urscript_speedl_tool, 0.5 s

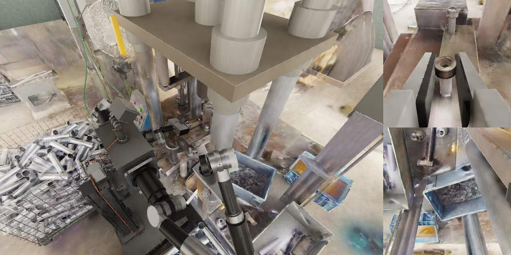R 97 691 311, 22 96 18, -62 -1 79, 82. L -11 990 973, 71 37 60, 65 -1 -76, 12. Camera 1238, 0 73 69, 100 0 0

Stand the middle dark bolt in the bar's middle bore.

speedl(in_tool([0.000, 0.000, 0.000, 0.00, 0.00, 0.00]), a=5) # right
rq_move(1) # right
speedl(in_tool([-0.003, 0.001, 0.001, 0.00, -0.01, -0.01]), a=5) # left
rq_move(151) # left
